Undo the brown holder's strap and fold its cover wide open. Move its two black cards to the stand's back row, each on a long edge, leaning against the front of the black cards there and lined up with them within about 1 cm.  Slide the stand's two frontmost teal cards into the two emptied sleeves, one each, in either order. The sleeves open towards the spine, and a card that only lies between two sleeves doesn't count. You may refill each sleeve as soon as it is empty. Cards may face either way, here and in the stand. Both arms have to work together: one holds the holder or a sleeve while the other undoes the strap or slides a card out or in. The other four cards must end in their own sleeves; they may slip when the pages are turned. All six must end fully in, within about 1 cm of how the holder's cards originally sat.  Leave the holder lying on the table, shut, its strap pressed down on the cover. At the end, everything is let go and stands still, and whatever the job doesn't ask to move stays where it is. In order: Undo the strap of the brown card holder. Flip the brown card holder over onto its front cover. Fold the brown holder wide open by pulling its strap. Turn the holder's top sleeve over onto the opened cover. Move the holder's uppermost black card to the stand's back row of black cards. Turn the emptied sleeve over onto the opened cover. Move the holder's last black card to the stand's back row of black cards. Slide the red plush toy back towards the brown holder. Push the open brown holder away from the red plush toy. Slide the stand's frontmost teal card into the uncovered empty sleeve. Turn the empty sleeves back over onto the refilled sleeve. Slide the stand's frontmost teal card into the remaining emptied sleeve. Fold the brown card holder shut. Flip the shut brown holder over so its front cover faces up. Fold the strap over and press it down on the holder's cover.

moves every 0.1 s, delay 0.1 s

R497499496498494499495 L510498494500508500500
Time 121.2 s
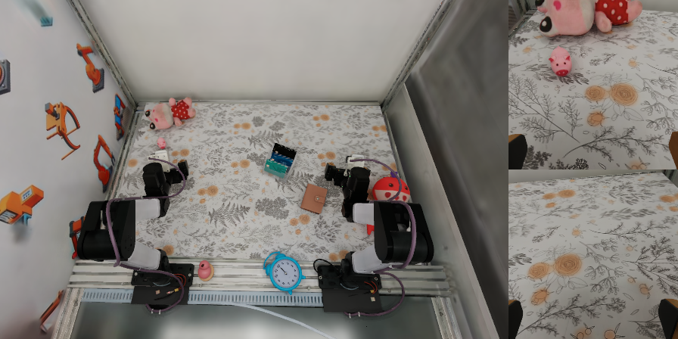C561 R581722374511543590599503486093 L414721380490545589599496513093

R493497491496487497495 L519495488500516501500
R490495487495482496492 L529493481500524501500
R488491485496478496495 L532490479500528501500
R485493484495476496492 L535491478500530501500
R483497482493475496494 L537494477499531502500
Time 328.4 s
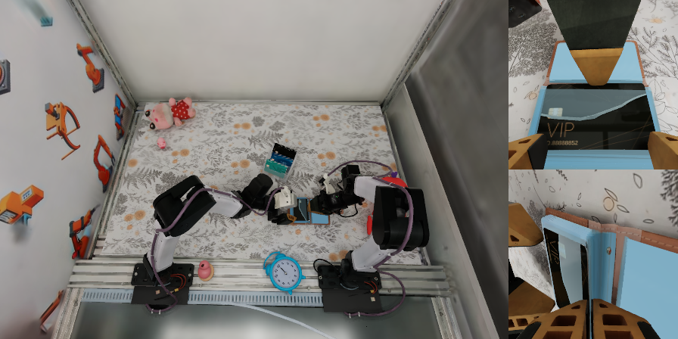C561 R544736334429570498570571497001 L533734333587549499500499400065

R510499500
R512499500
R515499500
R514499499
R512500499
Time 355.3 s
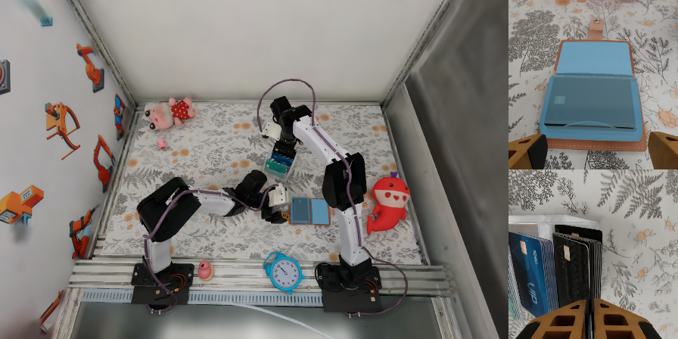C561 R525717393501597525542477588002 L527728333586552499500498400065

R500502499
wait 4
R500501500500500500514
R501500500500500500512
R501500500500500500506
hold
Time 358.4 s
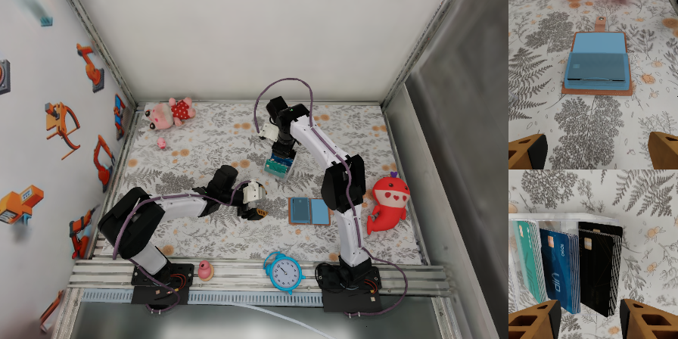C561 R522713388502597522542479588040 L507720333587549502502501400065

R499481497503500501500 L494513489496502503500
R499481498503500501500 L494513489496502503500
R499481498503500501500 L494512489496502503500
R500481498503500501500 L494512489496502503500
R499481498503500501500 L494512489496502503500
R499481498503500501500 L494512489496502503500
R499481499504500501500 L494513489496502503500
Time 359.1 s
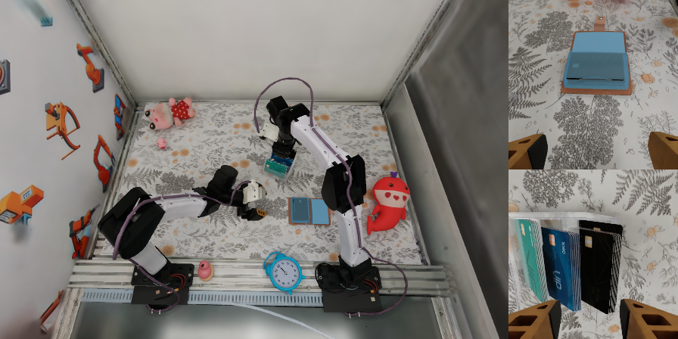C561 R523713388502598522542479588040 L506720333587549502502501400065

R499481499504500501500 L495511490497502503500
R499481499504500501500 L497508493498502502500
R499481499504500501500 L498505495
R499481499504500501500 L498505495
R499481499504500501500 L498505495
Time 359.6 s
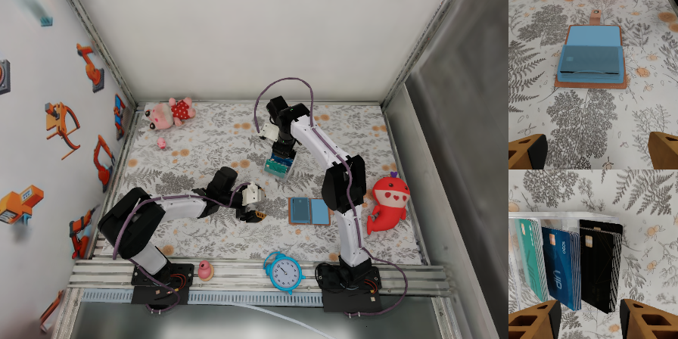C561 R522712388502598522542479588040 L505721332586550501501499400065

R499483499503500501500 L498505495
R500487500 L498505495
R501493500 L498505495
R502499499 L498505496
L499503497
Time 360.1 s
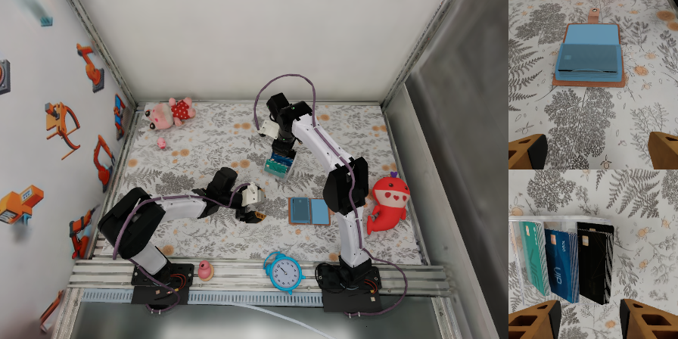C561 R522708388500597525542477588040 L505722331586551500500499400065

L500502498
hold
hold
R503503490499508499500
R506507479499516499500
R507511470498523498508
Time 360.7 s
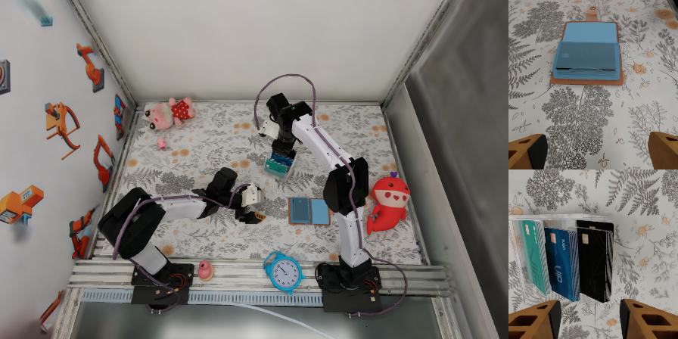C561 R523708385502597524547478585040 L505722331586551499500498400065

R507513468498527498508
R507514471499529498508
R510516470498530498505
R511516470498531498507
R510515470499531498505
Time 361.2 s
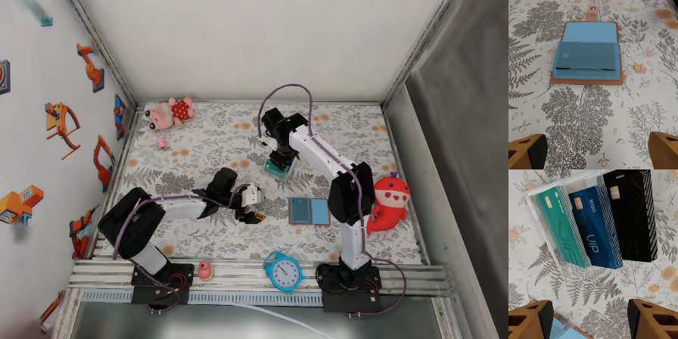C561 R524711372512598519571479567053 L505722331586551499500498400065

R510515469498531498506
R511516466498531497500
R513516465497531497506
R514516464497531496505
R514515464496531496507
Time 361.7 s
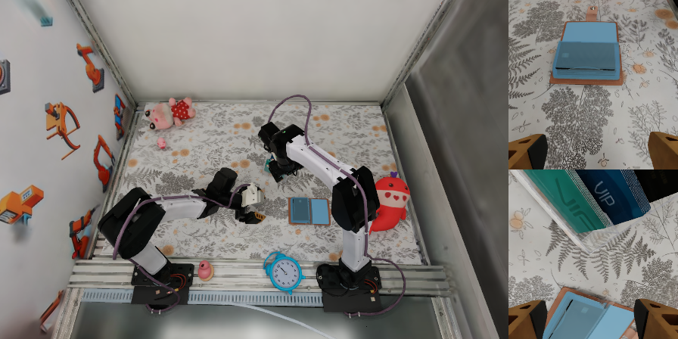C561 R527715360518598512590479538061 L505722331586551499500498400065

R513515464496531496505
R513516462496531496506
R513516460495531496505
R512521463495522497500
R511524467495514498500
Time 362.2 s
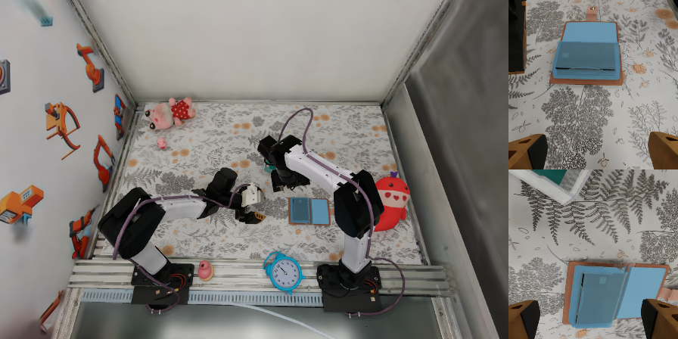C561 R530719348524597504597475506070 L505722331586551499500498400065

R508521476496508499500
R503521483497505500500
R500520486498503502500
R501521485498502501500
R501518487
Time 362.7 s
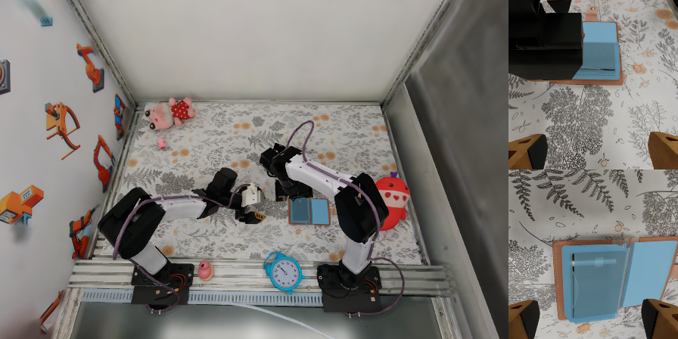C561 R533725341527596500596473500070 L505722331586551499500498400065

R501515490
R502514491
R503514490
R503514490497500501500
R503515490497500501500
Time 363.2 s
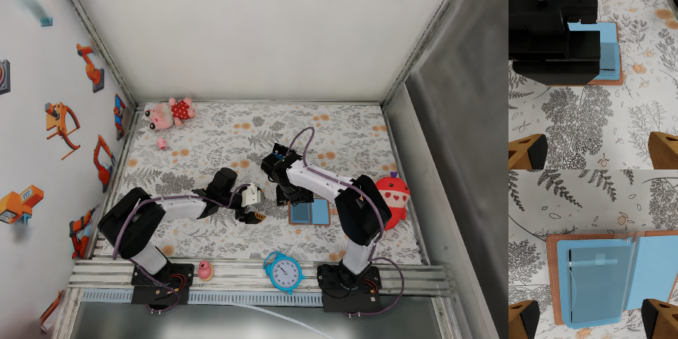C561 R534728339526596501596474499070 L505722331586551499500498400065

R503515490497500501500
R502513491497500501500
R501510492497500501500
R500508493497500501500
R501508493496500500500
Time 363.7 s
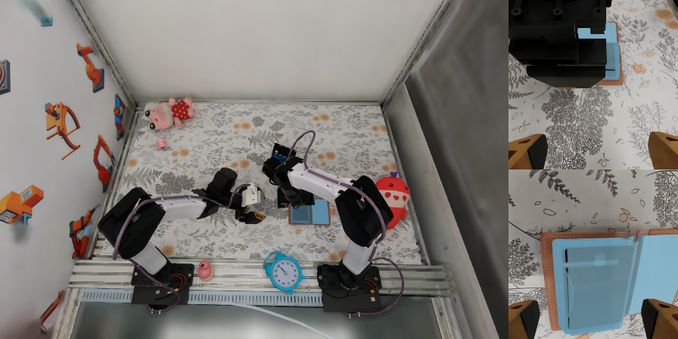C561 R534730338526597502597474499070 L505722331586551499500498400065

R501508492496500500500
R501508492496500500500
R501508492496500500500
R501508492496500500500
R501508492496500500500
R501507493496500500500
R501505495
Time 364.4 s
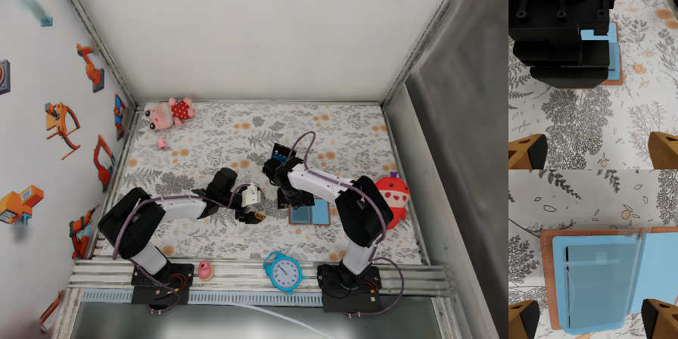C561 R534731337525597500597475499070 L505722331586551499500498400065

R501504497
R501504498
R501503498
R501503499
R501503499
R501503499
R501503499
R501503499
R501503499
R502503499
R501503499
R501503499
R501502499
R501502499
R501502500
R501502499
R501502499
R501502499
R501502499
R501502499
R501502500
R501502499
R501502500
R501502500
R501502500
R501502500
R501502499
R501502499
R501502500
R501502500
R501502500
R501502500
R501502500
hold
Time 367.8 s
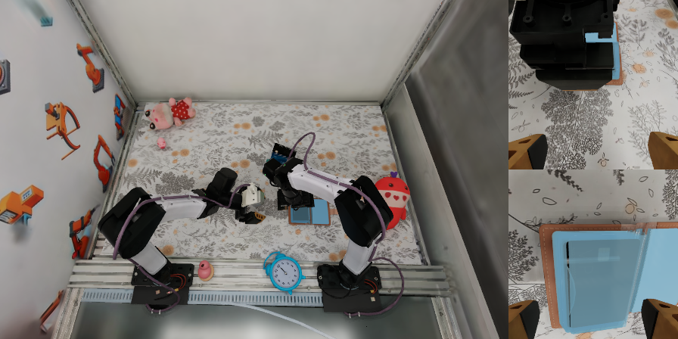C561 R534731336525597499597475499070 L505723331586551499500498400065

hold
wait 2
R504502499500501502500
R506503499500502503500
R507504498500502504500
R506501502502503506500
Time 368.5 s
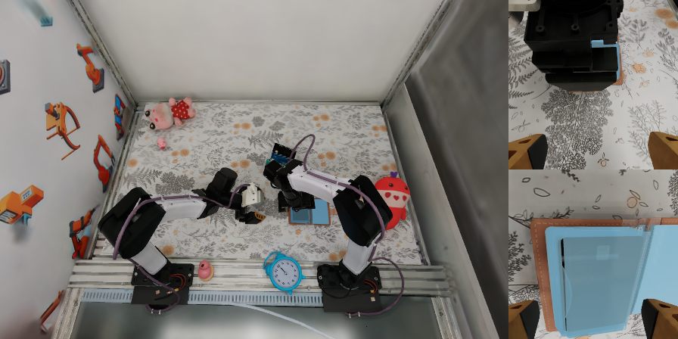C561 R536734334525597496597475500070 L505723331586551499500498400065

R505498504503503508500
R504496504504503509500
R502493505504502508500
R501492505504501505500
R499492505504501504500
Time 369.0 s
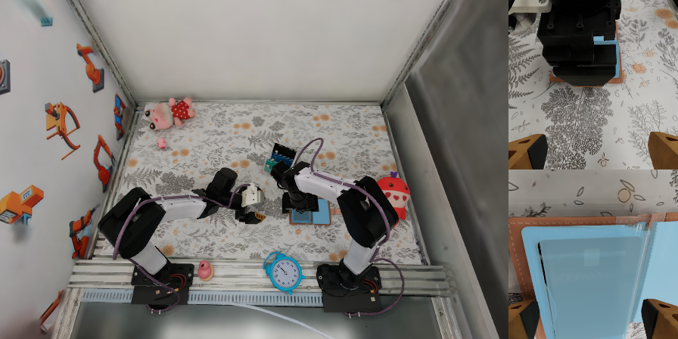C561 R538736334520598495598480497070 L505723331586551499500498400065

R499491505504501503500
R499491505504501503500
R499491505504501503500
R499491504503501503500
R499491505504501503500
R499492504503501503500
R500494503503501502500
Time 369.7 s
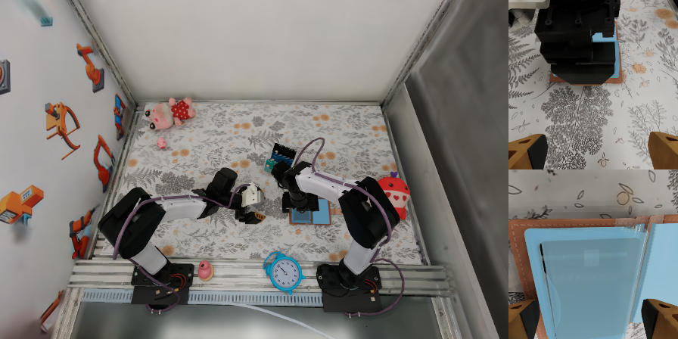C561 R538735334519598496598481497070 L505723331586551499500498400065

R500494503502501502500
R500494503502501502500
R500494503502501502500
R499494503502501502500
R499494503502500502500
R499494503502500502500
R499494503502500502500
R499494503502501502500
R499494503502501502500
R499494503502501502500
R499495502
R499495502
R499495502
R499495502
R499495502
R499496502
R500497502
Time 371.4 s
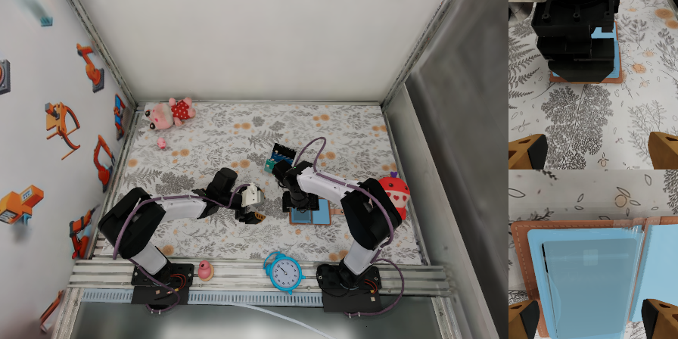C561 R538735335518598497598482497070 L505723331586551499500498400065

R500497502
R500497502
R499497501
R499497501
R499497501
R499498501
R499498501
R500498501
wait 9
R502501501
R505501502
R507501503
R508502503499500500500
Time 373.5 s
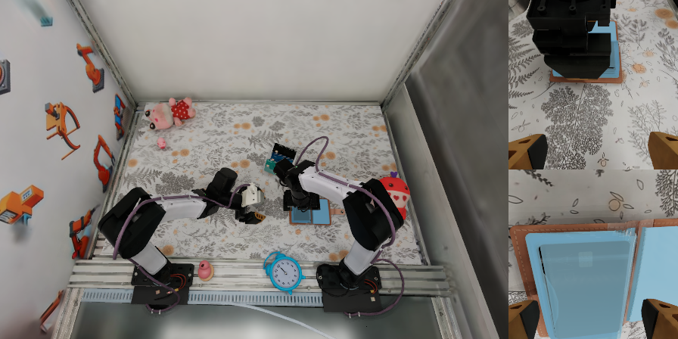C561 R539734336517599497598483495070 L505723331586551499500498400065

R508502503
R507503502
R505503501
R502503499
R501502499
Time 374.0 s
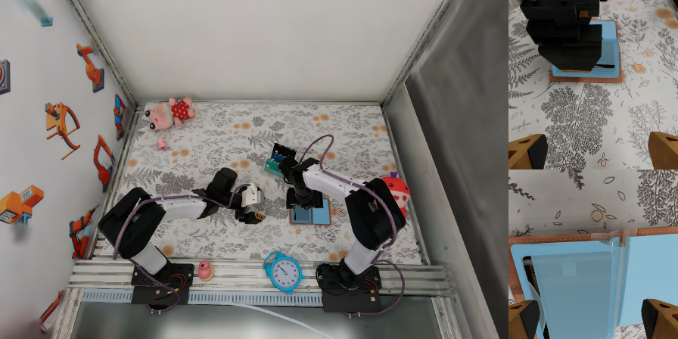C561 R541734337517599497598483494070 L505723331586551499500498400065

R501503499
R501502499
R501503499
R501503499
R501503499
R501503499
R501503498
R501502499
R501502499
hold
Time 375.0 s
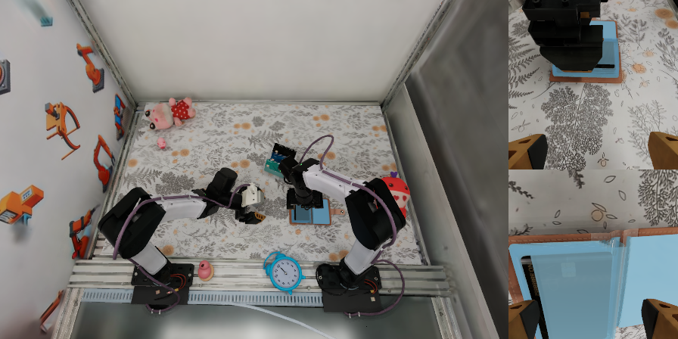C561 R542734337517599497598483495070 L505723331586551499500498400065

hold
R503501500
R506502501
R508502502
R510502503499500499500
R508502502
R507501501
R506501500
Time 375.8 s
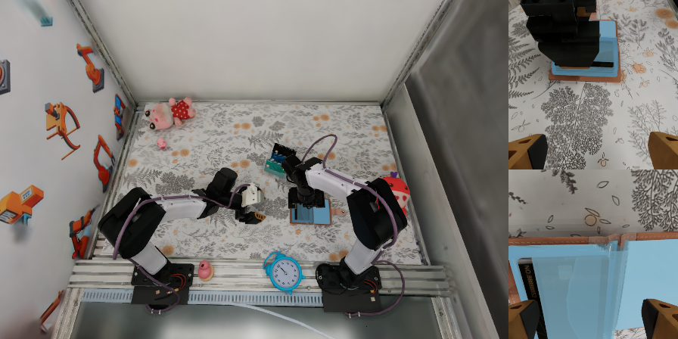C561 R543734337515599496599485495070 L505723331586551499500498400065

R505501500
R505501500
R505501500
R505501500
R505501500
R505501500
R505501500
R504501500
R504501500
R504501500
R504501499
R503501499
R503501499
R503501499
R503501499
R503501499
R503501499
R505499499
R507497498
R510495497
R513494496500500497500
R512494496500500497500
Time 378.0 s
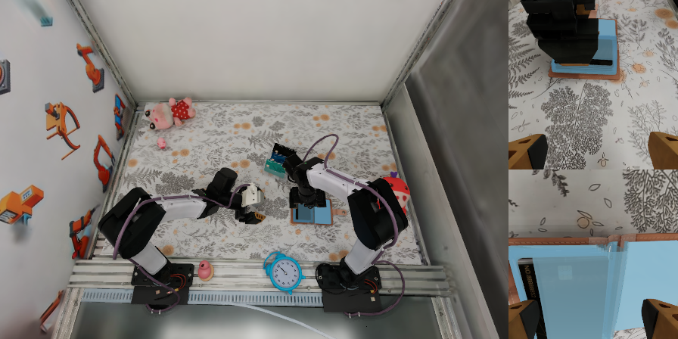C561 R545734337516599496598483495070 L505723331586551499500498400065

R510492495
R509491495500499499500
R509490495
R507490495501499501500
R504492496
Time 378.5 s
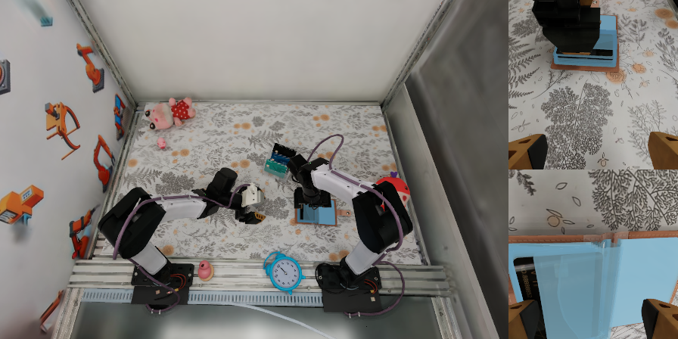C561 R549732337519598498598481494070 L505723331586551499500498400065

R501493496
R499495497
R498496497
R498496497
R498495497
R498496497
R498496498
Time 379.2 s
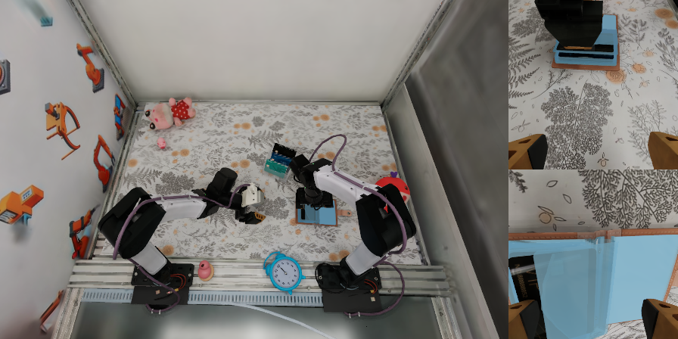C561 R550732336519598499598481494070 L505723331586551499500498400065

R498497498
R498497498
R497497498
R498497498
R498497498
R500495499500500501500
R503494500502500500500
R505490500
R506487500503500500500
R508485499
R508485498502500500500
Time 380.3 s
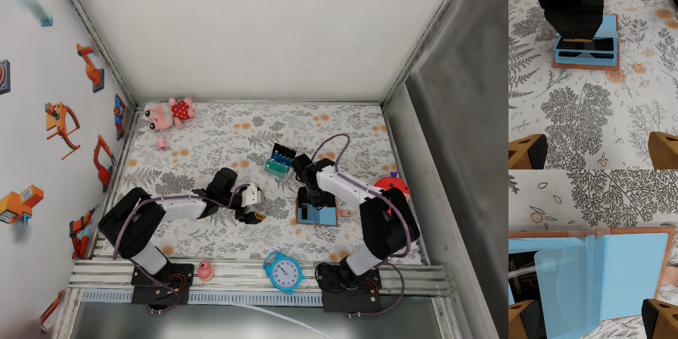C561 R552729337520598501598480493070 L505723331586551499500498400065

R510486498
R511487497501500499500
R510490497
R508493497499499498500
R507495498
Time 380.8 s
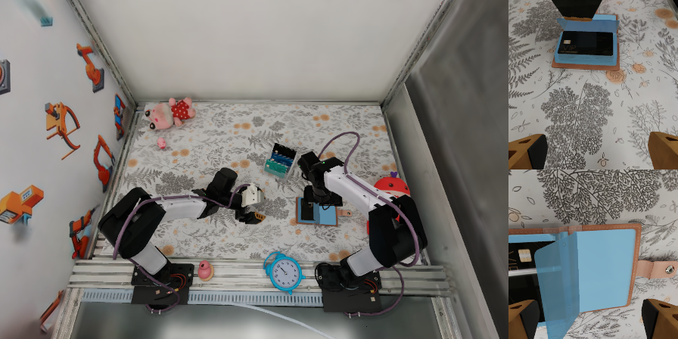C561 R557725336523597502597477492070 L505723331586551499500498400065

R507496498499499498500
R505496499
R501496499
R499496500
R498497500
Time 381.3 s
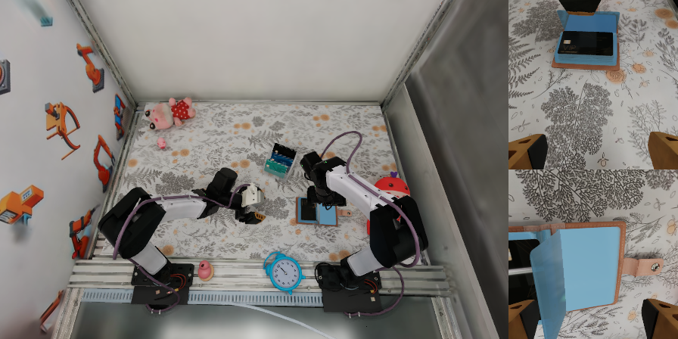C561 R559725335526597501596474493070 L505723331586551499500498400065

R497497500
R497497500
R497497500
R497497500
R497497500
R497497500
R497498500
R497499500
R497499501
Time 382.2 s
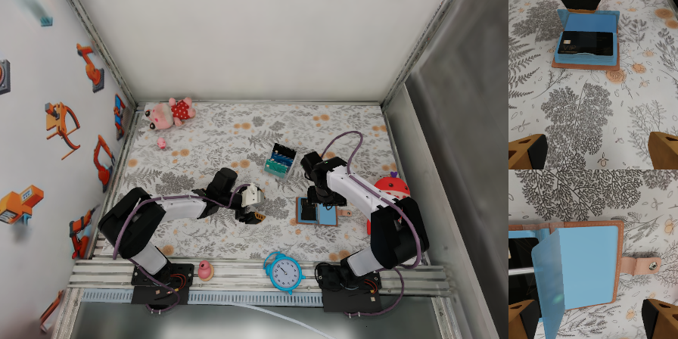C561 R560724335526597502596474493070 L505723331586551499500498400065

R497499501
R497499501
R497499501
R497499501
R497499501
R497499501
R504503501497500502500
R510507502495500503500
R515511502496500509494
R515516501497499514494
R513522500499497519486
R509523503501496523489
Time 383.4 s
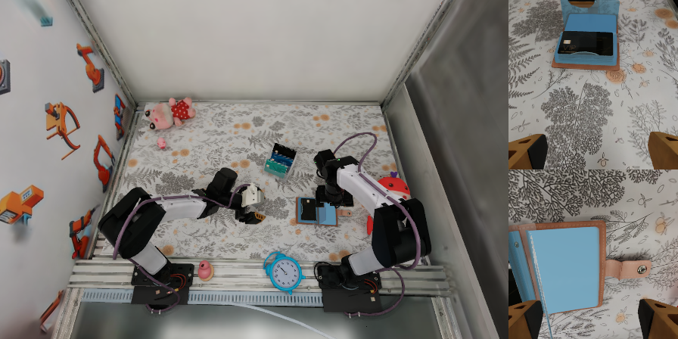C561 R568727334517598495598483490060 L505723331586551499500498400065

R503522507504495525482 L514500504500501500500
R498521510505495526487 L529501506500502500500
R493516510506494521493 L530499509
R488510511506494522487 L536494512501502499500
R485506510506495523487 L539492516
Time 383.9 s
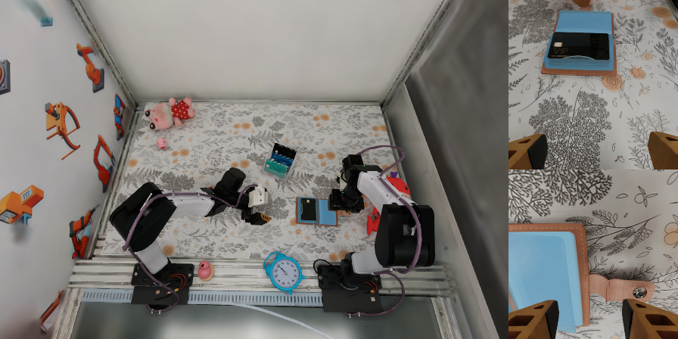C561 R572733334492600497599507490037 L512725330585552494496496400065

R486505508504496520493 L534494515502500499500
R485501504503497522489 L531498510
R483498501502497525489 L530501510
R483495499502498526484 L533501511501497500500
R482494497501497525489 L532500510501496500500
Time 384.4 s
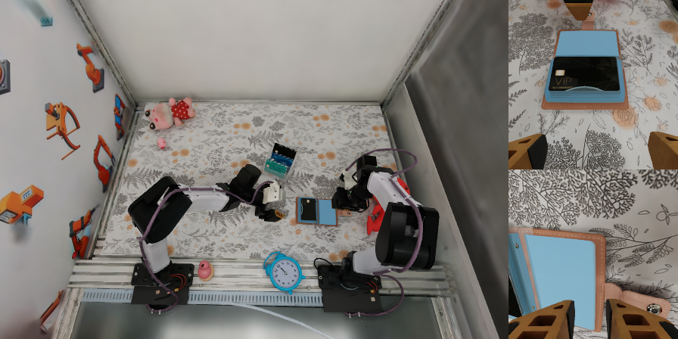C561 R571732335470595503595531491016 L525725332585552492492497400065

R481494495500496523494 L527498511502496500500
R484497496499497518500 L519495511502496499500
R484498498499497519500 L517495511502496499500
R483498500499498520500 L515497509502496499500
R483498501499499521500 L517497508502497499500
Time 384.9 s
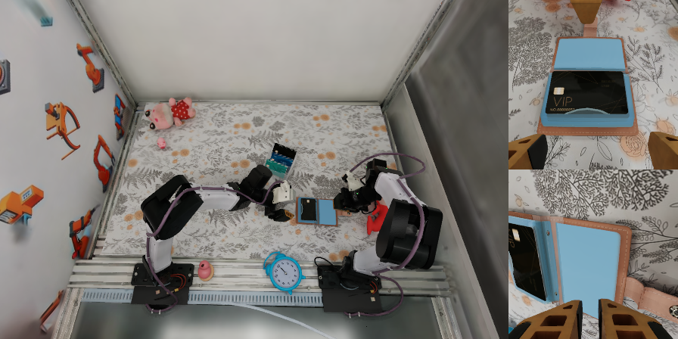C561 R568731334452588503587548494010 L531726333585552492493496400065

R486497503500499517500 L514496507502497499500
R486496503501499517500 L514495509503497498500
R486495504501499517500 L514495509503497498500
R486495504501500519500 L516495509503497498500
R486495504501500519500 L517494508503497498500
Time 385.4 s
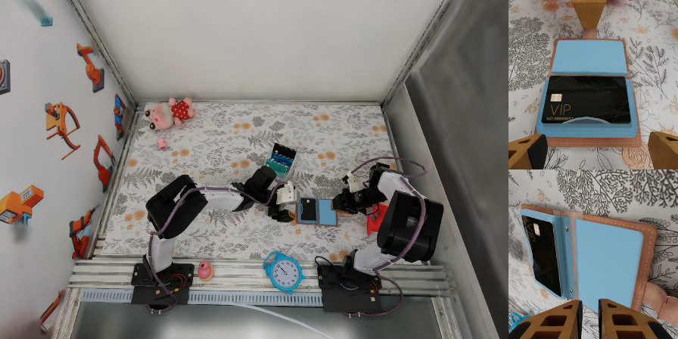C561 R565730333439579503579561494010 L534728332584553492493496400065

R488495504501500516500 L514493509503497498500
R490495504501500512500 L511493509503497498500
R492496504500500509500 L508494509502497498500
R493497504500500507500 L507494509502497498500
R494498504499501507500 L508494509502497498500
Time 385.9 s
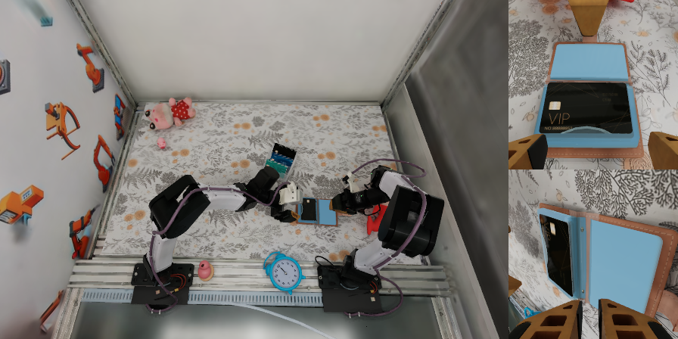C561 R563730334433574503574567496010 L535728332584553492493496400065

R494498503499501506500 L508494509502497498500
R494498503499501506500 L507494509503497498500
R494498503499501506500 L507494509503497498500
R494498503499501506500 L507494509503497498500
R494498503499501506500 L507494509503497498500
R495498503499501505500 L508493509503497498500
R496499502499501504500 L507494509503497498500
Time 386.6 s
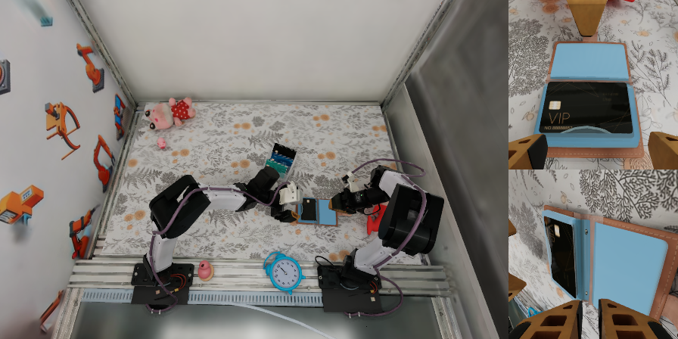C561 R562730334430572503571570495010 L535728333584553493494496400065

R498499501 L507493507503498498500
L506494506502498498500
L506494506502498498500
L506494506502498498500
L506494506502499498500
L506494506502499498500
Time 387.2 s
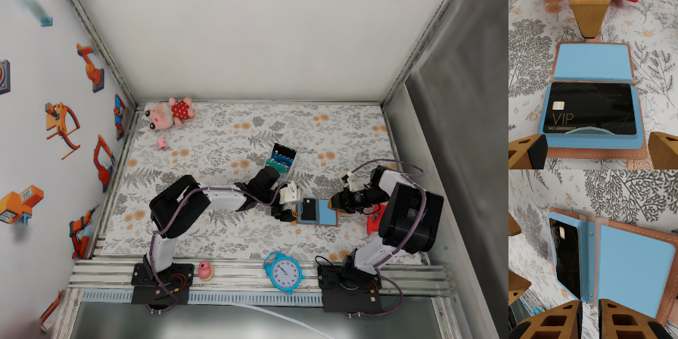C561 R562729335429570504570571495010 L536728333584553493495496400065

L506494506502499498500
L506495505502499498500
L506495505502499498500
L505496504502499498500
L504496504
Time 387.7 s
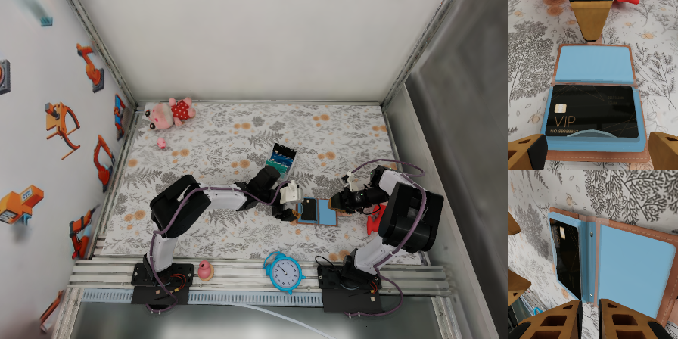C561 R562729335429570504570571494010 L536727334585553494495496400065

L504496504
L504496504
L504496504
L504496504
L504496503
L503497502
L502498501
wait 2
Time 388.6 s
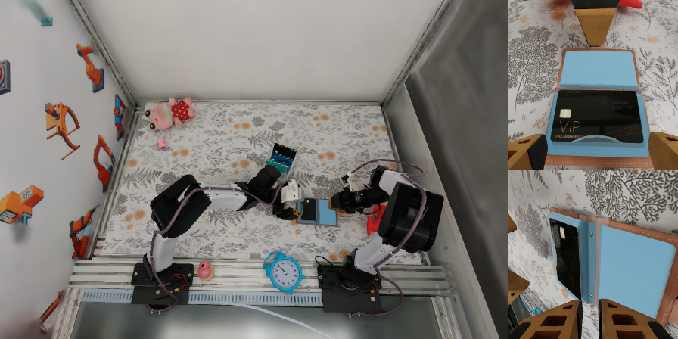C561 R562729335429570504570571494010 L537726334586552495495498400065

hold
L505505499
L509511498
L508514498
L504514499
L501510501
L501508502
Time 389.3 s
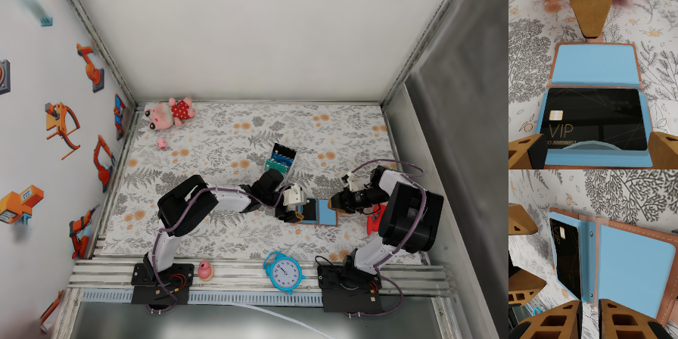C561 R562729335429570504570571494010 L540731334585552494495498400065

L500510501
L498512500
L497512500
L497512499
R496501500 L496510498
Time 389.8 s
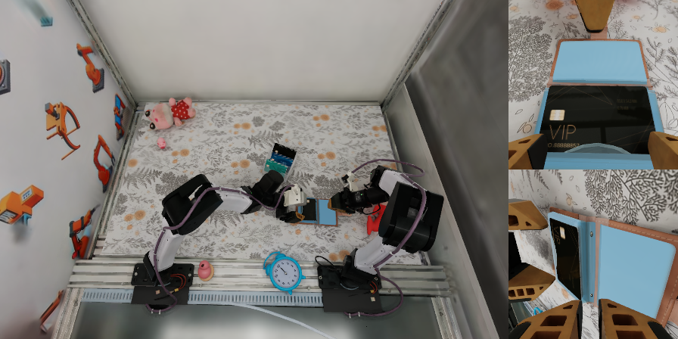C561 R562729335429570504570571494010 L540734334586551495495499400065

R491501499 L495509498
R488502499 L491508497
R485503499 L486508497
R483504499 L479509497
R483504500 L474508495
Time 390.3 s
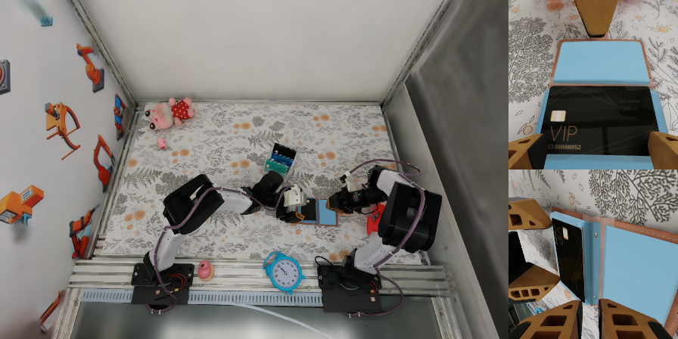C561 R559730334428570502569572493010 L541734334587549496495500400065

R485502501503501499500 L469509494498500503500
R486501502504501499500 L467509493497500504500
R488500502504501499500 L470508494497501505500
R488500502504501499500 L477502494499502503500
R488501502504501499500 L484494495
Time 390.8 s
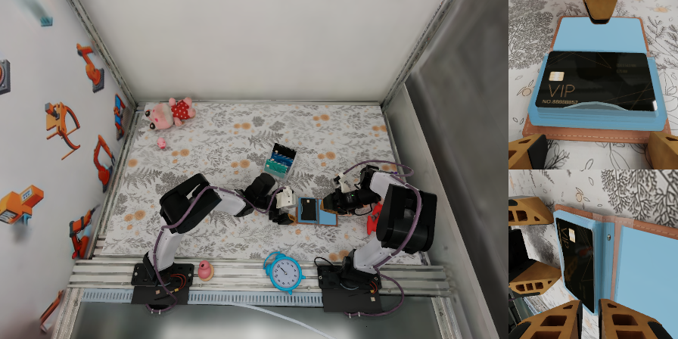C561 R555731334428570501569572493010 L534738335586551497498498400065

R489501502504501499500 L485493493
R488500502504501499500 L487493493
R488500502504501499500 L488493493
R488500502504500500500 L489494494
R491500502504501500500 L489494494
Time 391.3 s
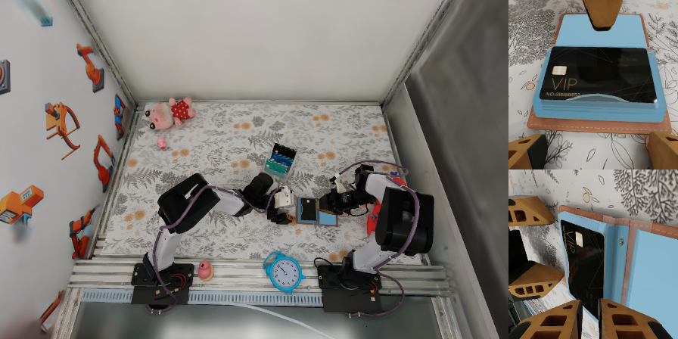C561 R551732334429570501570571493010 L532738334586551497497498400065

R494500502504501500500 L492494495
R495500501503500499500 L493496494
R496499501504500499500 L493497494
R496499502504500499500 L493497494
R496499502504500499500 L494497495
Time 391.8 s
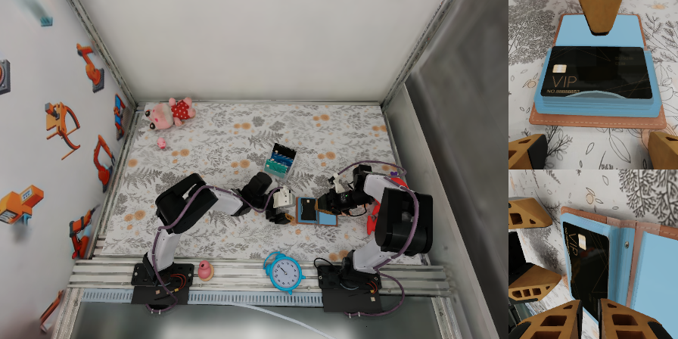C561 R551732334429570502570571492010 L531737334586551497497499400065

R496499501504500499500 L494497495
R496499501504500499500 L494497495
R496499501504500499500 L494496495
R496499501504499499500 L494497495
R496498501504499499500 L495497496
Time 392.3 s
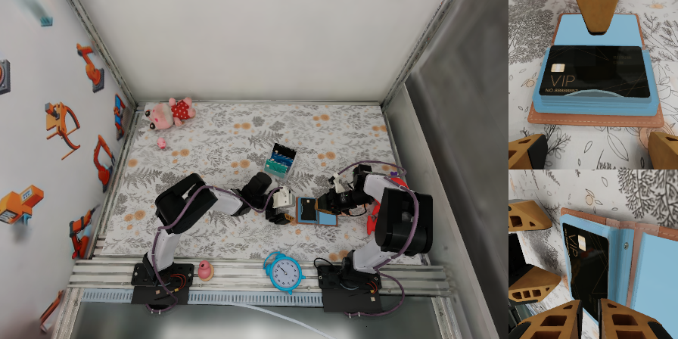C561 R551732334429570502570571491010 L531737334586551496496499400065

R496498501504499499500 L495498496
R497498501504499499500 L495498497
R497498501504500499500 L495498497
R497499501504500499500 L496498497
R497499501504499499500 L496498497
R497499501504499499500 L496498497
R497498501504499499500 L496498497
R497498501504500499500 L496498497
R497499501504500499500 L497498498
R497499501504500499500 L498498499
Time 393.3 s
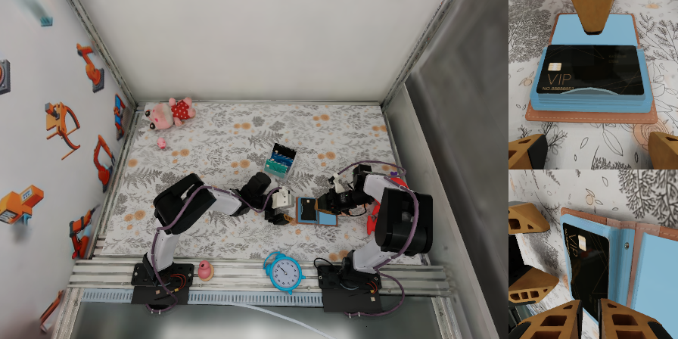C561 R551732334429570502570571492010 L530736333586551495495498400065

R497499501504499499500
R497498501504499499500
R497498501504499499500
R499500501502500500500 L502494501501500499500
R501501500500501500500 L506486502502500497500
